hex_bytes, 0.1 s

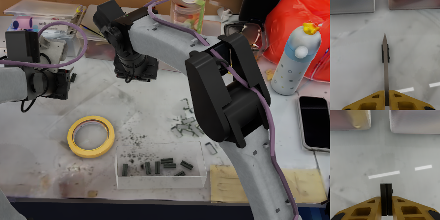R -49 646 564, 8 91 40, 99 -2 -15, 9. L -246 648 539, 10 75 66, 99 0 -15, 3. Camera 707, 1 82 58, 100 -2 0

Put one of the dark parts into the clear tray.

7F77FD7CD80F7FD7FEFFF7FB81B8127FD817800FFF
